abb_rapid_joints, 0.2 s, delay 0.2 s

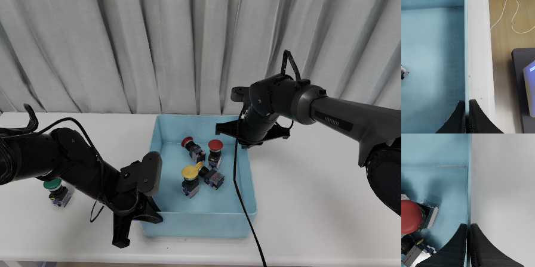R joints 22 124 -98 -7 46 27, 487 -127 101, 40 5 -91, -2 -100 -7, 3. L joints -20 102 -58 -46 47 102, 292 69 92, 4 -55 -83, -100 1 -5, 3. Camera 4 -11 556, 75 -1 -66, -1 -100 1
T_ROB_R: MoveAbsJ [21.7,123.9,-97.8,-6.9,46.5,26.5], vmax, fine, tool0;
T_ROB_R: g_MoveTo 3.2;
T_ROB_L: MoveAbsJ [-20.1,102.4,-57.7,-46.2,46.5,101.7], vmax, fine, tool0;
T_ROB_L: g_MoveTo 3.0;

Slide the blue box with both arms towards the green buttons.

T_ROB_R: MoveAbsJ [22.7,124.8,-98.9,-8.3,45.3,27.3], vmax, fine, tool0;
T_ROB_R: g_MoveTo 0.0;
T_ROB_L: MoveAbsJ [-18.8,103.3,-56.5,-49.4,46.7,106.4], vmax, fine, tool0;
T_ROB_L: g_MoveTo 0.0;
